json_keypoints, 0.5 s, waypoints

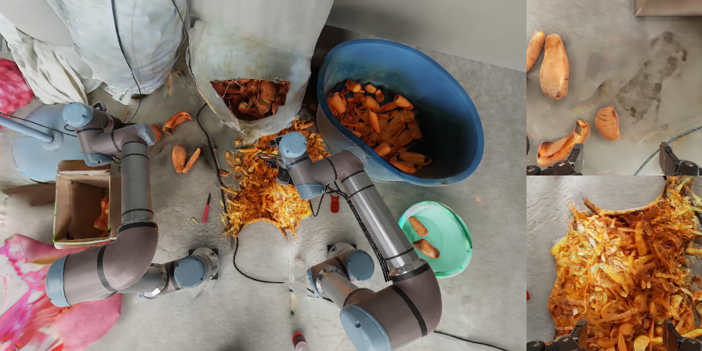R 378 -42 267, 0 0 -100, 29 96 0, 79. L 576 604 241, 24 1 -97, -4 100 0, 78. Camera 143 62 1234, 22 -2 -98, -3 -100 2
{"right": {"points": [378.2, -41.9, 386.5, 364.2, -89.6, 266.7, 392.7, 4.7, 266.4]}, "left": {"points": [547.2, 602.9, 357.6, 573.7, 653.2, 241.2, 577.6, 555.6, 240.9]}}

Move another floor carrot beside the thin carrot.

{"right": {"points": [379.0, -41.7, 386.7, 364.5, -89.2, 266.8, 393.1, 5.1, 266.5]}, "left": {"points": [592.3, 577.3, 277.2, 621.2, 628.9, 162.2, 633.0, 533.3, 162.6]}}
